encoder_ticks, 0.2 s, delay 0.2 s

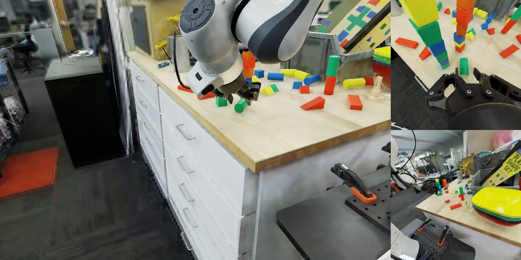R joints 21 17 17 -133 -66 124 -43, 477 189 38, 44 -55 -71, -77 -63 2, 52. Camera -91 565 300, 82 -33 -46, -40 -91 -6
2286,2238,2241,539,1294,3462,1562,52

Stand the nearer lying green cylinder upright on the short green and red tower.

2282,2264,2229,548,1266,3476,1590,52
